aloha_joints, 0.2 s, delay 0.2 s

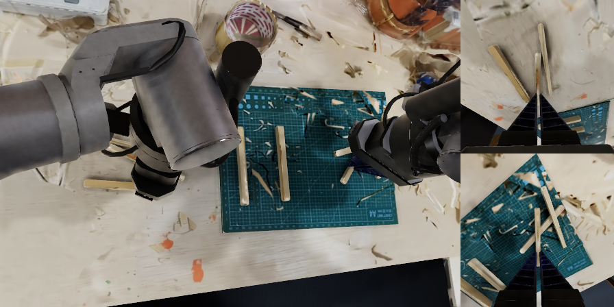R joints -32 -54 47 -112 -46 83 -3, 291 -239 17, 11 -7 -99, -52 -85 0, 8. L joints -48 40 -63 -104 57 78 -48, 275 70 14, -4 -10 -99, 93 -36 0, 7. Camera 142 212 703, 21 -32 -92, -3 -94 33
[-0.844, 0.703, -1.104, -1.813, 1.000, 1.356, -0.845, 0.06, -0.554, -0.948, 0.820, -1.963, -0.810, 1.450, -0.050, 0.07]

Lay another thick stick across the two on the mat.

[-0.854, 0.717, -1.092, -1.850, 1.015, 1.380, -0.864, 0.00, -0.566, -0.967, 0.802, -1.991, -0.845, 1.480, -0.047, 0.00]
